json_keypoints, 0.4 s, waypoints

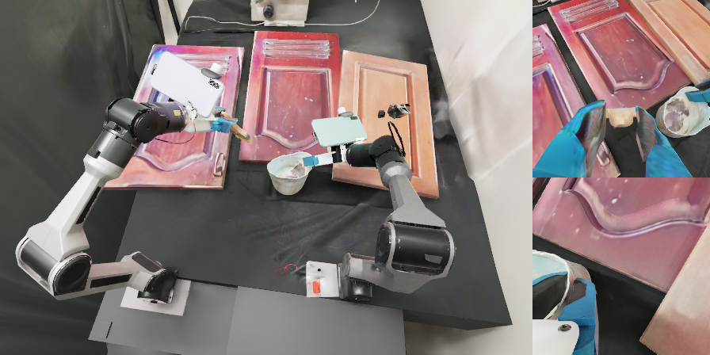R 329 -163 91, 46 42 -78, 34 -90 -28, 7. L 351 62 279, 60 -42 -68, -57 -82 1, 24. Camera -160 -35 883, 48 0 -88, -1 -100 -1
{"right": {"points": [273.5, -213.3, 185.6, 324.1, -151.2, 95.2, 333.3, -175.6, 87.7]}, "left": {"points": [279.4, 112.7, 360.2, 339.0, 43.8, 279.1, 363.9, 79.6, 278.6]}}

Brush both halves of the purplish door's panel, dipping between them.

{"right": {"points": [273.5, -213.4, 185.5, 324.4, -152.1, 94.9, 332.9, -174.6, 87.9]}, "left": {"points": [266.3, 162.5, 341.2, 344.2, 111.0, 265.2, 353.2, 128.8, 265.1]}}
